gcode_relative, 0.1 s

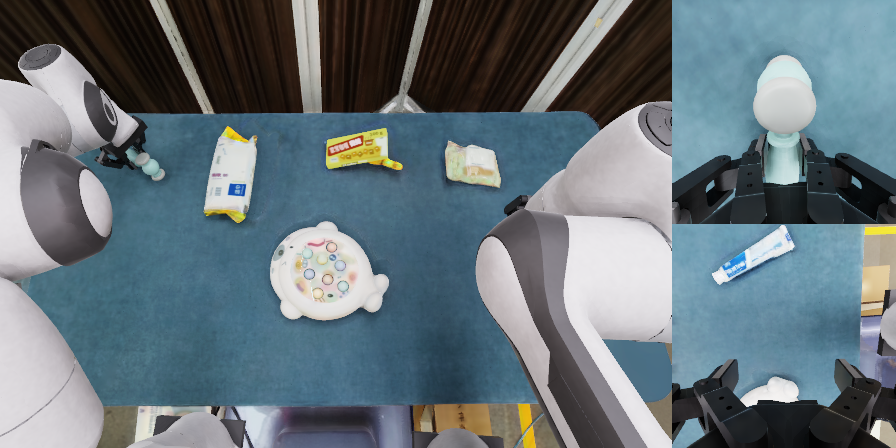R 324 -253 299, -3 -2 -100, -100 0 3, 85. L 618 509 30, 0 0 -100, -89 46 0, 26. Camera 162 -4 856, 36 2 -93, 6 -100 1

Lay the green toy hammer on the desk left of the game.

T2 G91 G1 X-2.8 Y-6.4 Z17.4 A0.0 B0.0 C0.0 S0.0
